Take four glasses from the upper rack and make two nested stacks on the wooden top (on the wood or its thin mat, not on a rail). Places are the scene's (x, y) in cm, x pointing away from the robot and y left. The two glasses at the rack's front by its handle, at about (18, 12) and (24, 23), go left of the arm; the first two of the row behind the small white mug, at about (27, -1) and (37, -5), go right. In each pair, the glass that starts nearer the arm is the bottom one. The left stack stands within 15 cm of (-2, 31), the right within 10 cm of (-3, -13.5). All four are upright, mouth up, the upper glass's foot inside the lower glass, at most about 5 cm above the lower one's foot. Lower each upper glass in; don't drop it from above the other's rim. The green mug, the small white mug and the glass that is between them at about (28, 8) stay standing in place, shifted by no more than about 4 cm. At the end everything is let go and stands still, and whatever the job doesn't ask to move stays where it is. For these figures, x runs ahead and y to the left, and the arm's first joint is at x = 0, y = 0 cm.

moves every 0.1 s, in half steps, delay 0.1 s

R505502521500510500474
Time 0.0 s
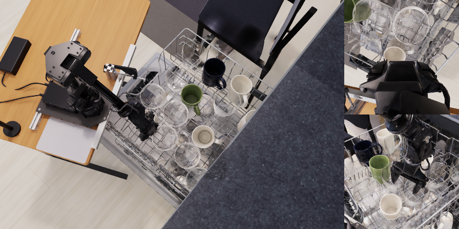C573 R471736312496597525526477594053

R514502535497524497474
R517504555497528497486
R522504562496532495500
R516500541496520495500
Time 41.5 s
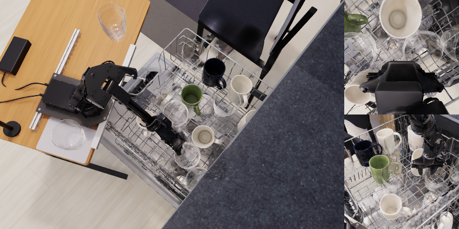C573 R499750299518598511475494597027

R512510504
R510508505499496498500
R508502504
R506498504
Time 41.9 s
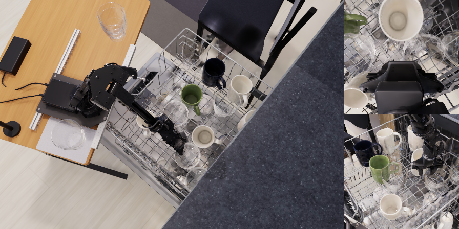C573 R500752299518598511473494596027

R504498505
R504498505
R503498503
hold
hold
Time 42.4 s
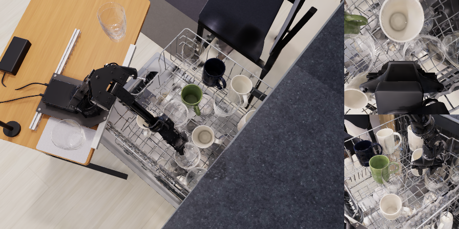C573 R501752299518598511473494596027

hold
R505518502
R508532504
R506536504
R506528504
R505522502
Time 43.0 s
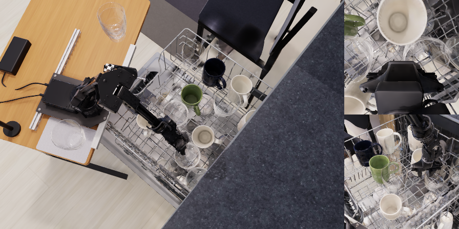C573 R502757300519598511473494596027

R503518501
R503516501
R503516503
R503516503
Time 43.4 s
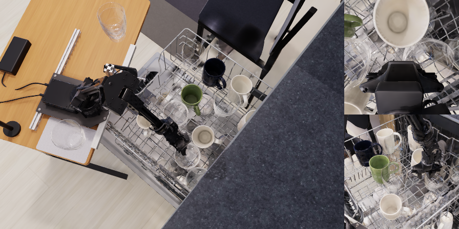C573 R503760300519598511473494596027

R503516501
R500510500501500502473
R500504500501500502473
R498502501500500500486
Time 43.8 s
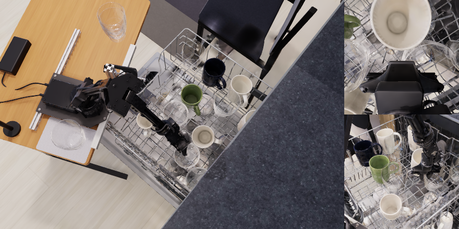C573 R504762300519598511472495596010

R495504504503500501495
R494504502501500502494
R497504503501500502495
R496502501
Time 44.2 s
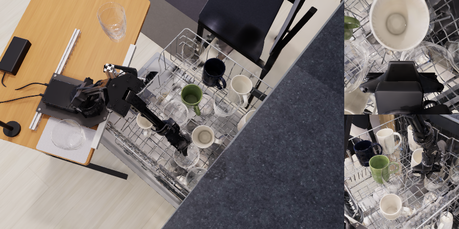C573 R505762300520597511473495596006

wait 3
R495480498
R488458496
R482436491
R479416488
R483400482494508500495
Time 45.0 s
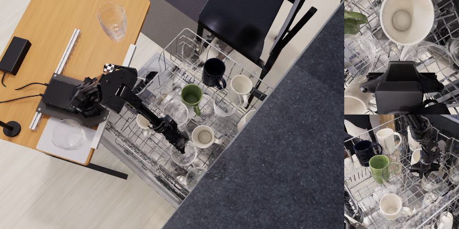C573 R501756302516598513471492595006

R483394481491516503495
R478388486489520506495
R472386493489524510495
R461392497488524508495
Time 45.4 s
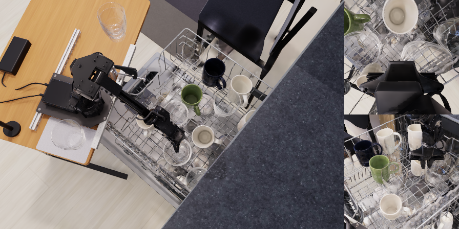C573 R494734299507600505487496599006

R452398495489526506495
R440402497491526503495
R430410499491528503495
R423414499489528504495
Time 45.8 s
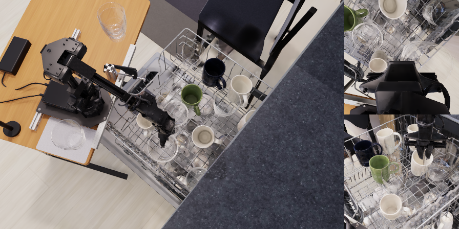C573 R482716300501600499504501600006

R421416498489528504495
R423416497491530503495
R423416497491530503495
R421426498488532502495
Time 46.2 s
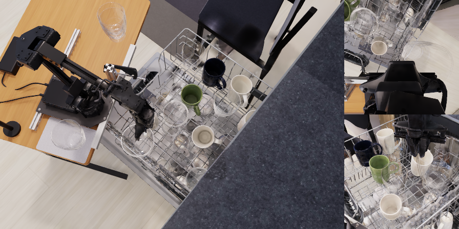C573 R468703301494600495521506598006

R419432498488534502495
R423450503490534501495
R426464506487534500495
R445478506489524499495
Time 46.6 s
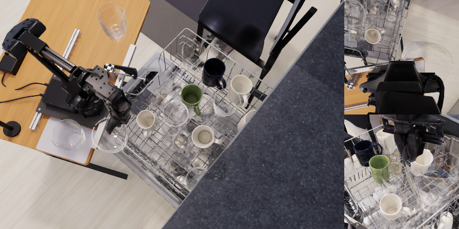C573 R453692303489599491541513590006

R442484509492526501495
R432486511492530503495
R437488509492526503495
R440494510494526500495
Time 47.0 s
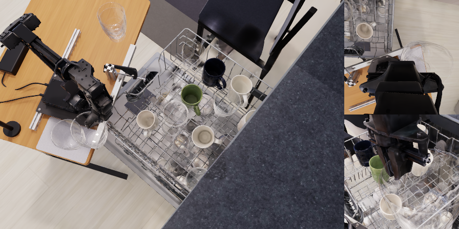C573 R442689305485598489556518581006

R436496511494526500495
R439498513494524500495
R458498508496516499495
R465498508498512501495
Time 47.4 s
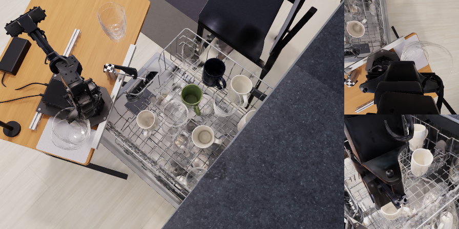C573 R431689307484598489568519571006

R467500509498512501495
R469500509497512499495
R475500507497508499495
R481500507497508499495
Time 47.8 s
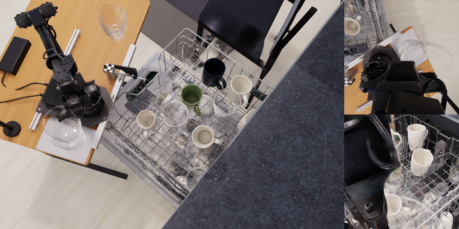C573 R426690308483598490572520567006

R483500506497506499495
R483498506496506499495
R483498506496508499495
R487498505497506499495
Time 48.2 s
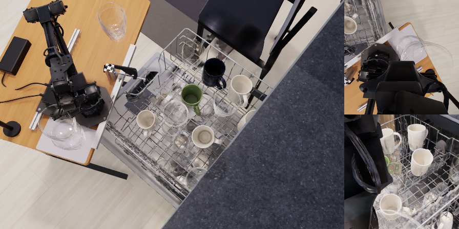C573 R422690310482598490574520564006

R491498505
R495498504
R497498503
R499498503
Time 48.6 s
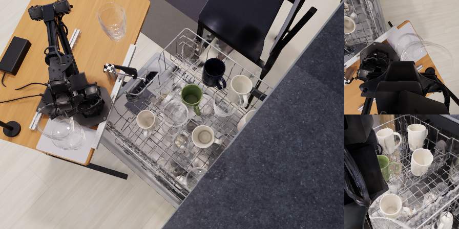C573 R421690310482598491575520563006

R499496503
R497496503
R498498501
hold
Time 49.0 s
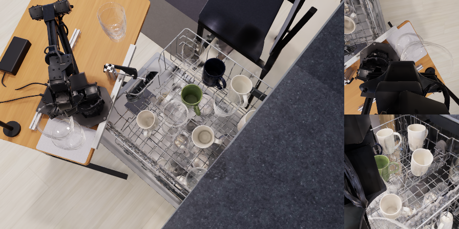C573 R421690310482598490576520562006

hold
hold
R499512498
R501528496
R499550496501500497495
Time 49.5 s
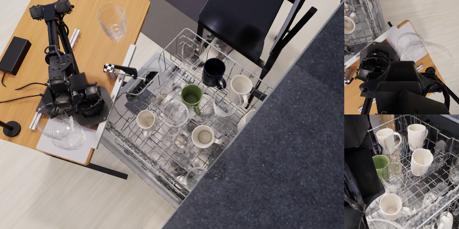C573 R421692310482598491576520562006

R496564495505500496495
R497542497
R497536497504502499495
R498542494505500496495
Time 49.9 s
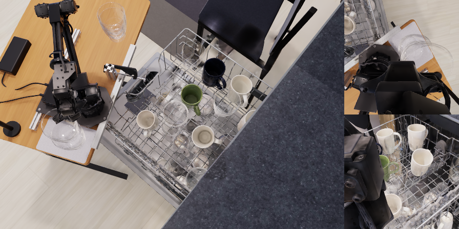C573 R421701310485599492576517563006

R497544497505502496495
R497534497505502496495
R497526497
R497524499
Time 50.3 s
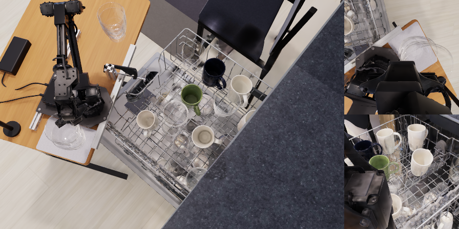C573 R420708309487599494576514563006

R500522500
R499520498504500499495
R499518498
R499518498
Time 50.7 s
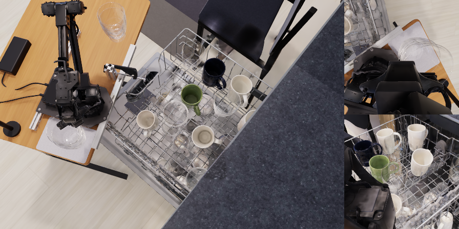C573 R420712309488599495576513564006

R499516498
R500512500
R500506500
R501504497
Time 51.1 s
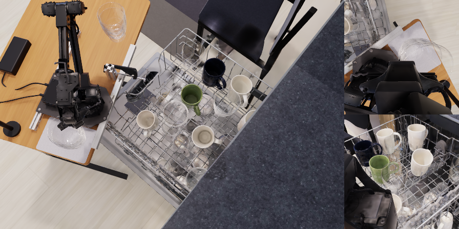C573 R420713309488599495576513563006

R501504497
R501504497
R499504498
R499504498
R501504497
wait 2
R500502500502500499523
R500500500502500499523
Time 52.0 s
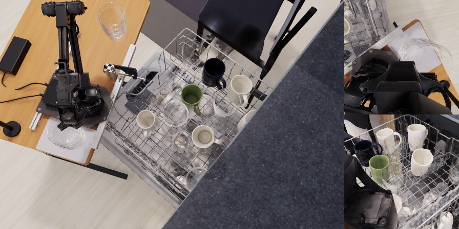C573 R420713309488599494576513563009

R501498502502500499516
R501494504
R508462506
R515434507
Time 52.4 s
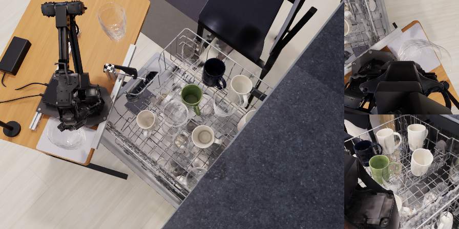C573 R420713309488599495576513563027

R549422506
R578424507
R572448505502488499500
R547472503503490501500
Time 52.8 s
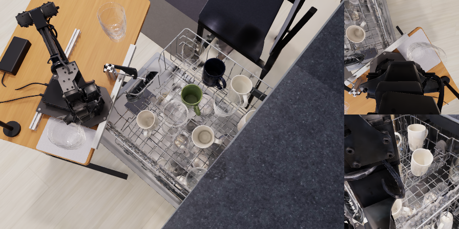C573 R431699310490599493578512562027

R529486505
R523488505
R518490502
R514490504
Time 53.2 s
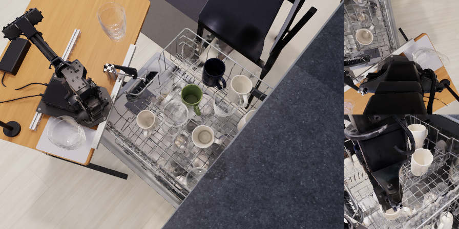C573 R438696310490599494577511563027

R510490503
R510490503
R511492502
R510492503
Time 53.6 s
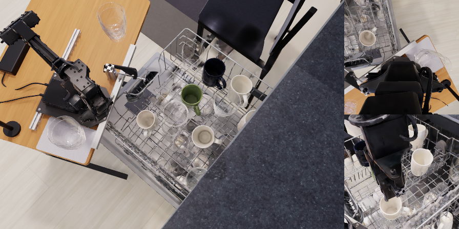C573 R441695310490599494577511563027

R505494502
R498496501
R496496501
R496496501
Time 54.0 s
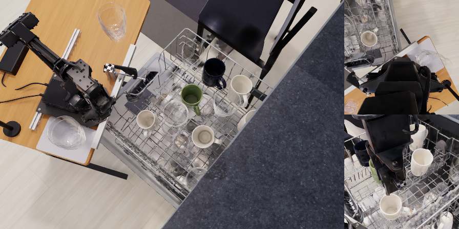C573 R442695310490599494576511564027

R496496501
R494496502
R496498501
hold
hold
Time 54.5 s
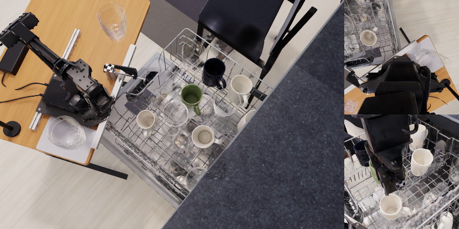C573 R442694310489599494576512563027

hold
hold
hold
hold
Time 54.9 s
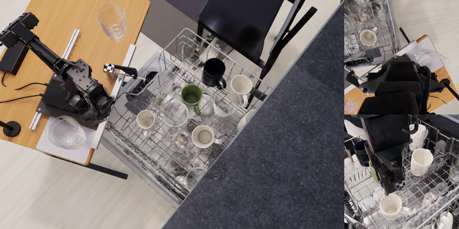C573 R442694310489599494576512563027

hold
hold
hold
hold
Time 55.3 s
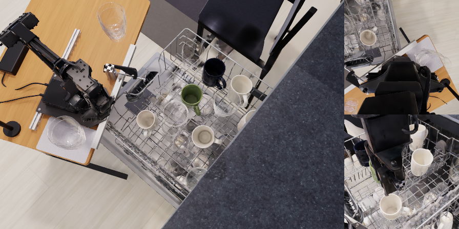C573 R442694310489599494576512563027

hold
hold
hold
hold
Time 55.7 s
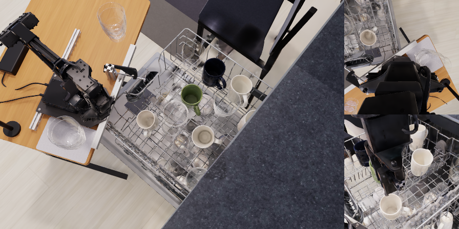C573 R442694310489599494576512563027

done
